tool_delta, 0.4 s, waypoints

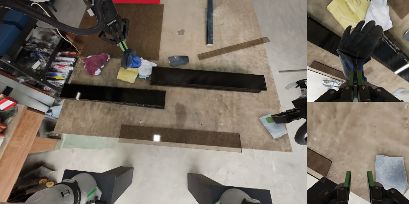R 486 572 135, -25 97 4, 90 22 37, 33. L -143 430 414, 24 94 -24, 79 -5 61, 9. Camera 675, -4 93 36, 100 4 0

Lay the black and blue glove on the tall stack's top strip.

R538469480516509500506 L464535502497486489492
